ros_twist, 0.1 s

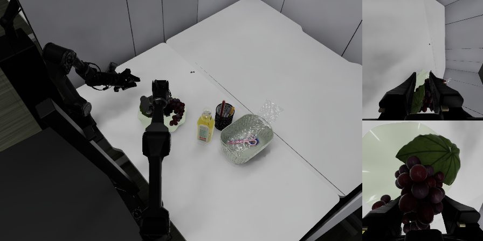R 332 164 70, 15 22 -96, 27 93 26, 65. L 285 331 120, 84 -17 -52, 48 -22 85, 30. Camera -105 -611 1259, 32 46 -83, 82 -57 0

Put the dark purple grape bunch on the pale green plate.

right_twist: {linear: {x: -0.003, y: 0.002, z: -0.033}, angular: {x: 0.00, y: 0.00, z: 0.00}}
right_gripper: {position: 0.025}
left_twist: {linear: {x: 0.000, y: 0.000, z: 0.000}, angular: {x: 0.00, y: 0.00, z: 0.00}}
left_gripper: {position: 0.030}
